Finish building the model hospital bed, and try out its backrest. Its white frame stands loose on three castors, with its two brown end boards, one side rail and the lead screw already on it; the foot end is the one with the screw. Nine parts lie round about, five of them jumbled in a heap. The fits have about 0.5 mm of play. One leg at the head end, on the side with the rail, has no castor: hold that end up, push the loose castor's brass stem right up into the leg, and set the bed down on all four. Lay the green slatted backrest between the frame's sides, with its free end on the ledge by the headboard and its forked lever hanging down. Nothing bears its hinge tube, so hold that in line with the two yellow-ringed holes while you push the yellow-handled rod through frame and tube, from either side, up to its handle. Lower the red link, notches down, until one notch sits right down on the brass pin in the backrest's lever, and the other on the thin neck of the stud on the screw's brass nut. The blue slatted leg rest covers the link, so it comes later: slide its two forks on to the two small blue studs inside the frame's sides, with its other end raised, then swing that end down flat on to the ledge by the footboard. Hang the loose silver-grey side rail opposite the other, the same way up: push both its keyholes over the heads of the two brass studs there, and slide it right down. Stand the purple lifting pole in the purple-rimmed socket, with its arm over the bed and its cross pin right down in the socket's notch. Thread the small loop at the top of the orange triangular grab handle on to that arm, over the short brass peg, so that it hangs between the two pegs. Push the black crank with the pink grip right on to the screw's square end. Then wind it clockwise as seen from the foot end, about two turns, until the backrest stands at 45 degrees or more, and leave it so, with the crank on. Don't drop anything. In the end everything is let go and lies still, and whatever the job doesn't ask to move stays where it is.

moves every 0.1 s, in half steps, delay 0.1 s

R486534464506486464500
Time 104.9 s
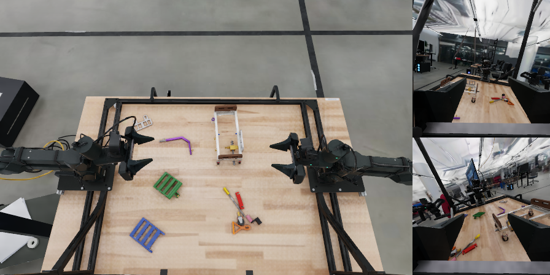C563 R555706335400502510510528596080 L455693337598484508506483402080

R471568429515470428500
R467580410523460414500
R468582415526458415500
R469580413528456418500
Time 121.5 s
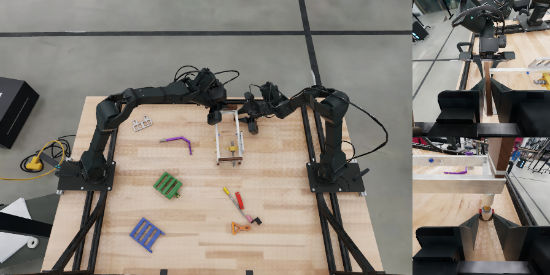C563 R531749399413550503495486599026 L522724398576564512504514401008

R499482498
R501490497
hold
hold
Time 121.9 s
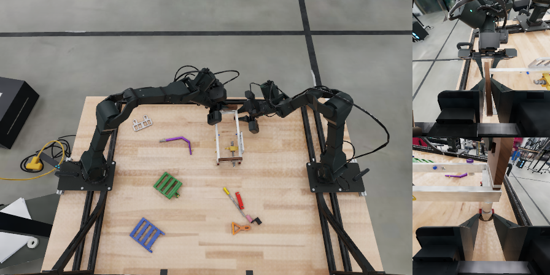C563 R531746399413550503495486599026 L522724398576564512504514401008

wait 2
R499504503496502500490 L499504503497500499493
R501512502493502500490 L499510505495500499492
R499518503491500501490 L501518509492500498493
R501520502490500499490 L501520509490500499492
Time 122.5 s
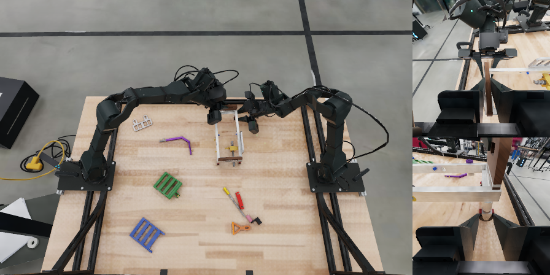C563 R531747399413550502496489599026 L522725399576564510504511401008

R501522502490500499490 L502520511488500500492
R501522502490500499490 L502522511489502502493
R501520502490498499490 L501520509491500501493
R501516502492498498490 L501514506493500500493
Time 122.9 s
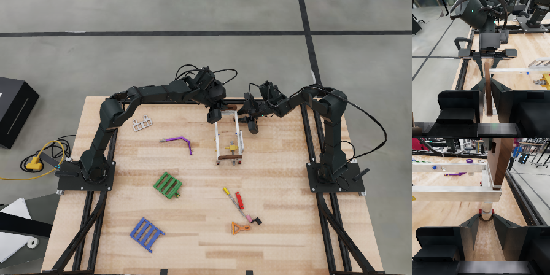C563 R531751400414550499496496600026 L522729401576564505504504400008

R500510500 L500508504
R500504500
hold
hold
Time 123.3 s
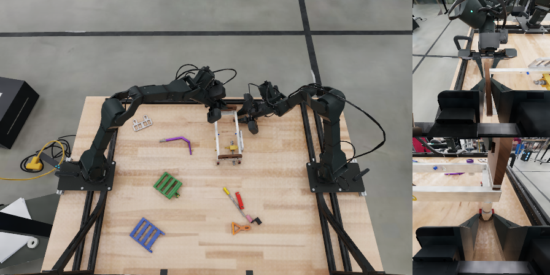C563 R531752400414551496495499600026 L522730401576564504504501400008

hold
hold
R501502502500502500514 L500502500500500500518
R501502502500502500514 L500502500500500500518
R500502500500500500512 L500502500498500501515
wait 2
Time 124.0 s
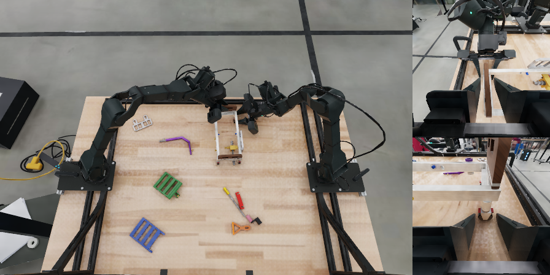C563 R531753400414551497496499600038 L523730401576564503503501400024

hold
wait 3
R521486499 L481484500
R541472499 L466468497
R547450481504492495500 L443464487504504502500
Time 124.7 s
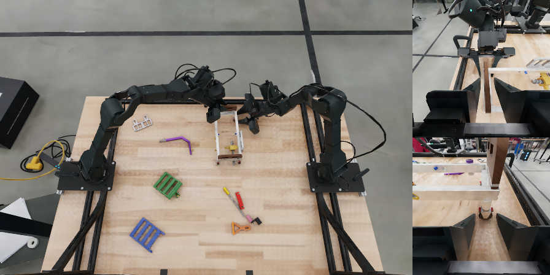C563 R534751400414551497496499600038 L521728401576565503503501400024

R542436461507484491500 L433464473508508505500
R533426434511472487500 L415472455511512510500
R526422419516464484500 L407470446514516512500
R517424404521454481500 L403476439518518515500
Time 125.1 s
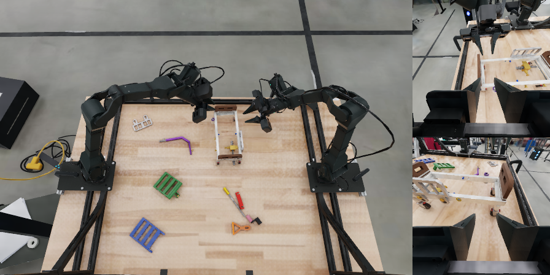C563 R542738391419557488482494598038 L506721395574568502497506400024

R511430398523448479500 L402480437521520515500
R503442391524440478507 L403482435524522516500
R498448387524434478507 L405484431524526516500
R489464383525426480506 L408486427525528518500
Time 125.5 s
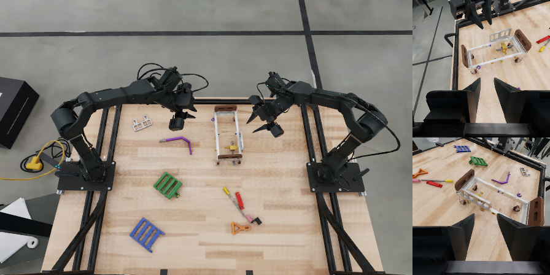C563 R543725370436571470445485582042 L487715382567574502481519404024

R480474381525420480500 L409490426527530519500
R468494384525414483500 L410492423530534519505
R458508387522410482500 L412496422533536520505
R449528395519410484500 L414500418536540521505
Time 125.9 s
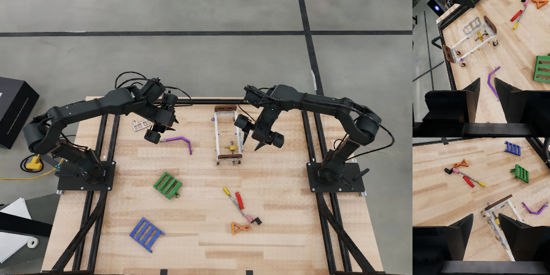C563 R538721346468583455408484536046 L469713367558582503457533416027

R444540403517412485500 L418504416538542521500
R438554416512416488500 L424510412543548521500
R435562422508420490500 L430516409547552521500
R433574438506432490500 L442530407553560522500
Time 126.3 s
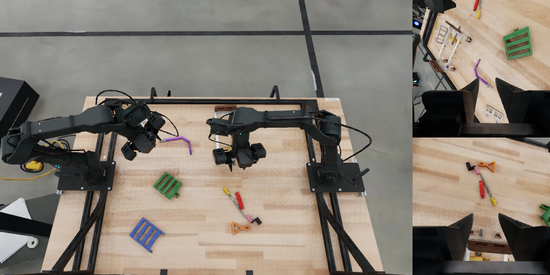C563 R526730328504589455403492476046 L453714349548587509429545446030

R430582449504438491500 L453538405556564523500
R459550473501466495500 L474552409559566521500
R486516492502488499505 L489558411561568517500
R501498502502500499505 L513570420560566515500
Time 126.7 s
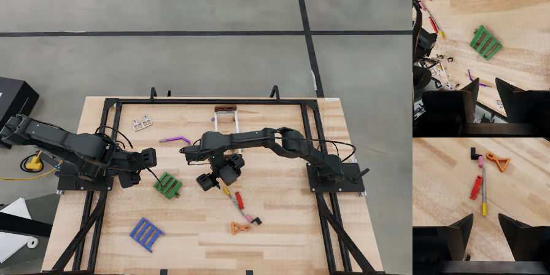C563 R516743319523589462417498444047 L444722331542588524410543502030

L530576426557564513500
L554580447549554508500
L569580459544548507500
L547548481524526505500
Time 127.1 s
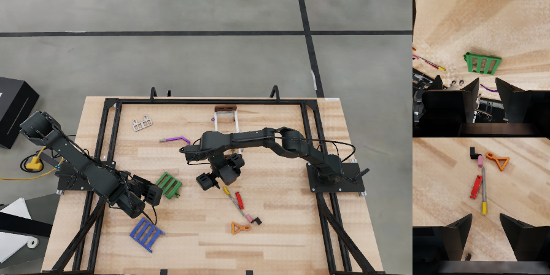C563 R516742319523590462417498445051 L452738318548580536419526552030

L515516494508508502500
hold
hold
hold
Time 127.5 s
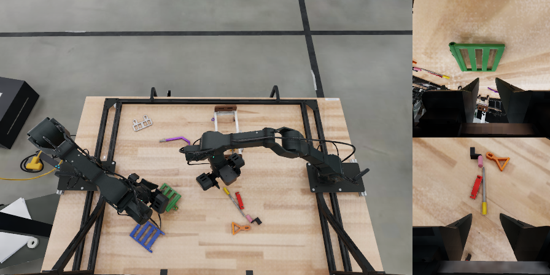C563 R516742319523590462417498445051 L455742316550578538422520560030

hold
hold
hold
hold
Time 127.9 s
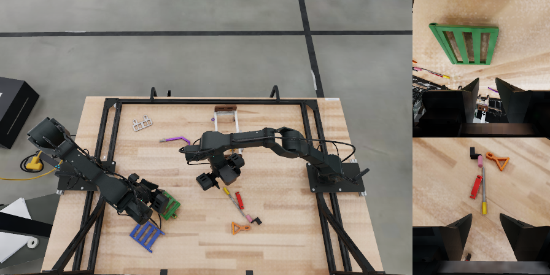C563 R516742319523590462417498445051 L456742316550578538422520560030

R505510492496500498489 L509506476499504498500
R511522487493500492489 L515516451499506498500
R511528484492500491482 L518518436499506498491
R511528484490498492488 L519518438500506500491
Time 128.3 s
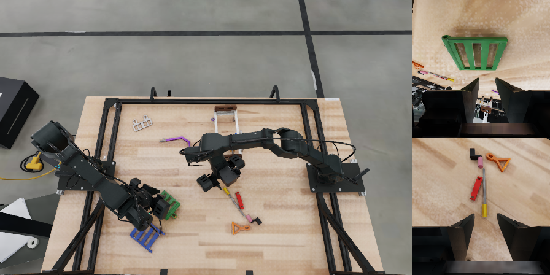C563 R517745318526588460416499445039 L457744310551578536424521562029

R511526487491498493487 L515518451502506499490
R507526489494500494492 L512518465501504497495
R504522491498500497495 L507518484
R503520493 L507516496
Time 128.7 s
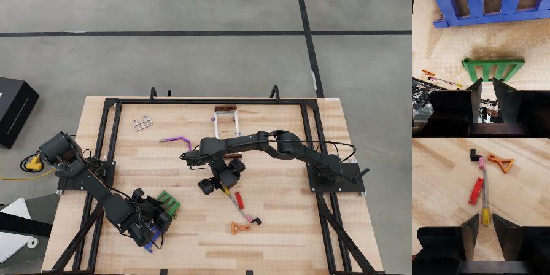C563 R519750315530585456417500444023 L460747301553577535427521565019

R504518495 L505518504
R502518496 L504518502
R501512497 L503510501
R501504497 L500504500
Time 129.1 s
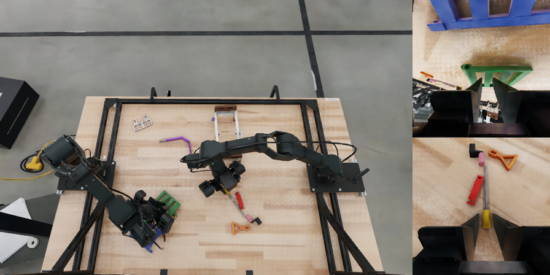C563 R520753315530585456417500444023 L461751301554577535427522564019

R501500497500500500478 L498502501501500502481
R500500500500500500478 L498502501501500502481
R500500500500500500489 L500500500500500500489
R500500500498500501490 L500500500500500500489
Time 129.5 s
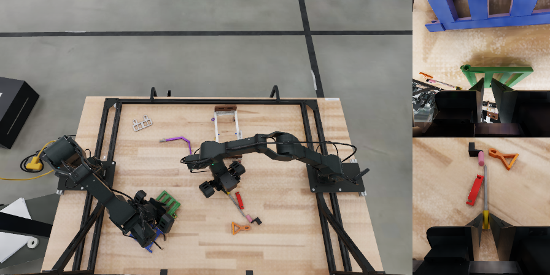C563 R520754314530585456417500444012 L461751301553577535426522564012

R502500499500500500490 L500500500498500501489
hold
hold
hold
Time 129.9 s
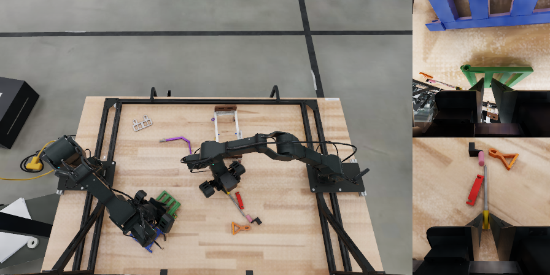C563 R520754314530585456417500444012 L461751301553577535426522564012

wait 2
R501480502 L496482500
R501462506 L495460499497498499490
R536448509501512502490 L511436514478470490490
R575448509503524501490 L523424535460446484490
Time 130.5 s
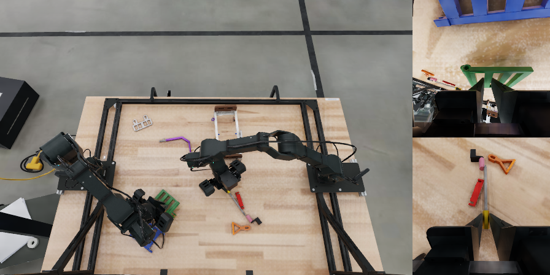C563 R521749315529585456417500445012 L461746302552578535425523562012

R603452513503534498490 L533426548447428478490
R605452516504536500490 L535434551446424476490
R608452524504542500490 L537444550446422476490
R606454530505546501490 L536448548446422476490
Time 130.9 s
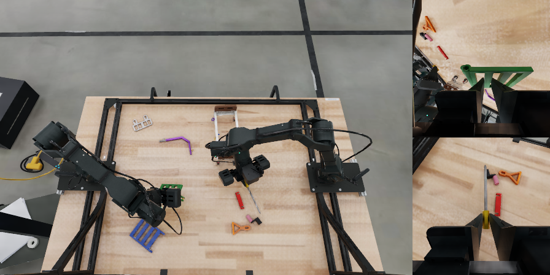C563 R540738318519586453406502465012 L467732311548582532412548508012

R605456535505552501490 L535454551447422478490
R603458541504556500490 L537456550447422478490
R600462550503564501490 L537460550447422478490
R598466558503570501490 L537462550449420477490
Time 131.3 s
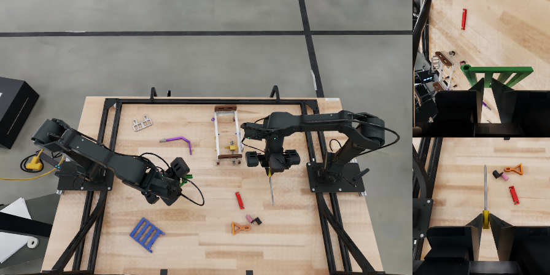C563 R561729326500588453400501502012 L474724321543586527433551446012

R588474573503578501490 L537466550449418477490
R578480584501584502490 L537470550450420479490
R557496599499592503490 L537472550448420480490
R537506608499596505490 L537474550448420480490
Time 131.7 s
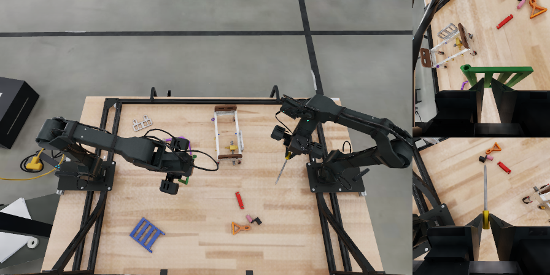C563 R577724342475589461416500555012 L482717331542588522484531406012

R505524614497590507490 L539478549450420479490
R482534613496584509490 L539480549450420479490
R456546603494572510490 L540484551448420480490
R442550595496562509490 L540486551447418478490
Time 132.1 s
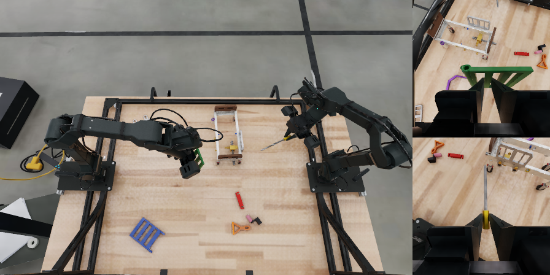C563 R578729364453586482463499593012 L489714341544589516541496409012

R437552575495546508490 L541490553448418480490
R439550562497536507490 L541492553447420481490
R467532534499518503490 L541496553447422481490
R490510511 L541498553446420479490
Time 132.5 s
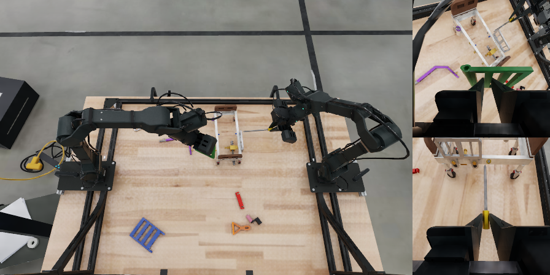C563 R566739379445583497494500600012 L497713351547587511580463452012

L541504553447422481490
L541506553444422480490
L541510553444424480490
L542512554444422480490
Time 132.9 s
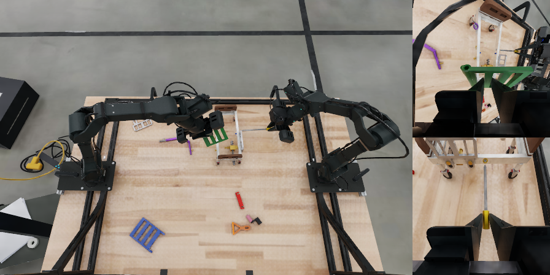C563 R566740379445584497494500600012 L505714361553584507583446517012

L543514556443424478490
L543518556441424479490
L543526556438426479490
L543528556438426479490
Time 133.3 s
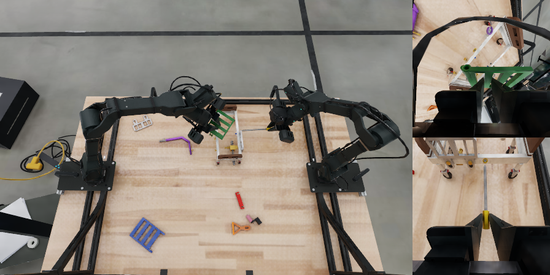C563 R566740379445584497494500600012 L513719372560580506550456575012

L543544556438428479490
L543552556440432478490
L528550539460454484490
L514540524479476492490
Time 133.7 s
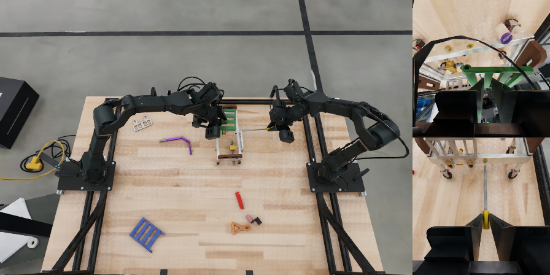C563 R566740379445584497494500600012 L521728383567573507502488599012

L505520509495494499490
L502506503
L501496502
L501496502
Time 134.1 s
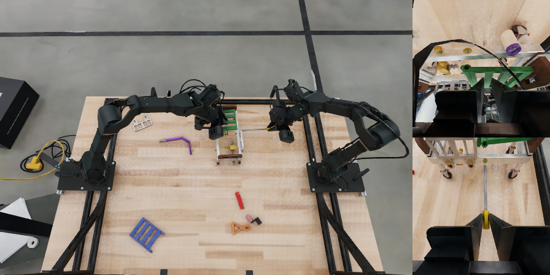C563 R566740379445584497494500600012 L522732384568573507496494600012

L501496502
L501496502
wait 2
R497500499 L500504500
R495502499 L501510502
R493500500 L500512500
R495500499500502500490 L498512501
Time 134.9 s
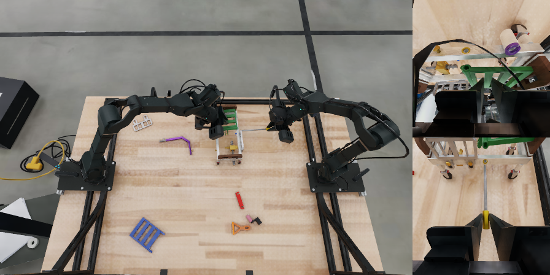C563 R565740379445584497494500600012 L522733385569572508496494600012

R495500499 L496510500
R495502499 L495508499501500502490
R494500501 L496508500500500504490
R494500501500502500490 L498506501500500507490
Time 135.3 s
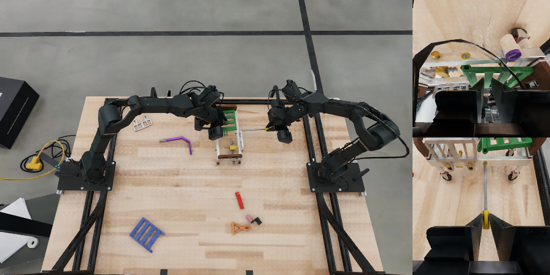C563 R564740379445584497495500600012 L522734385568573508496494600012

L502506499500500507490
L500508500500500507490
L502512499498500508490
L503514501495500508490
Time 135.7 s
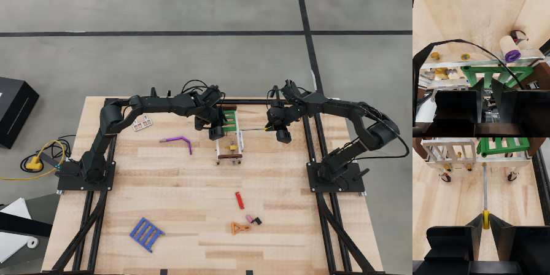C563 R563740379445584498496500600012 L522735385565576507496493600012

L501516502490500506490
L501516502487500505490
L501510502490500503490
L500504500
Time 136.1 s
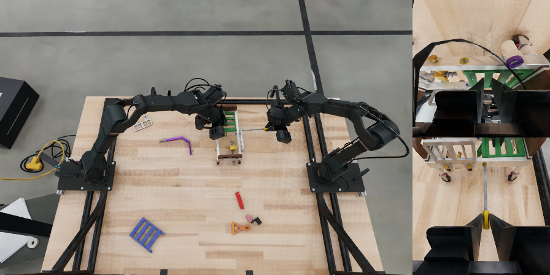C563 R563740379445584498496500600012 L522738385561579503497499600012

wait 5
L500504500
L500504500
L499504498
hold
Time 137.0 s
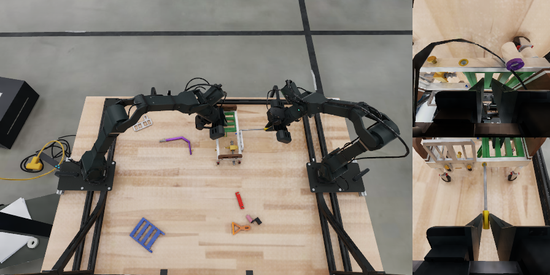C563 R563740379445584498496500600012 L522738385561579502496500600012

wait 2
R500500500
R501500497
R499502498
R495502499
R493500500
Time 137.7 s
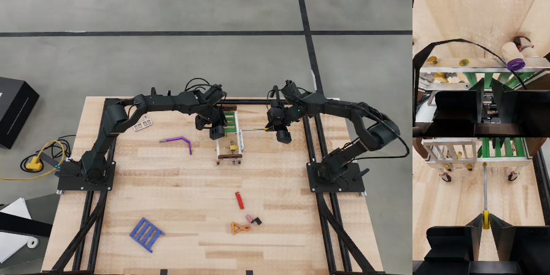C563 R563740378445584498496500600012 L522738385561579502496500600012

R493500500
R491500501
R488500500
R487500501
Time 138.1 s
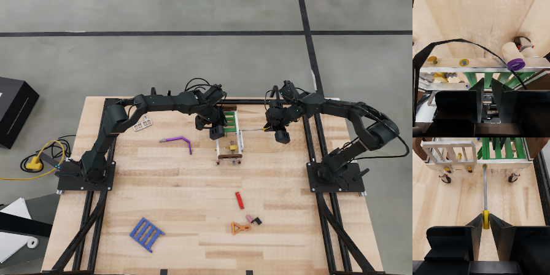C563 R562740378445584498496500600012 L522738385561579502496500600012

R487500498
R487500498
R488500500
R493500500
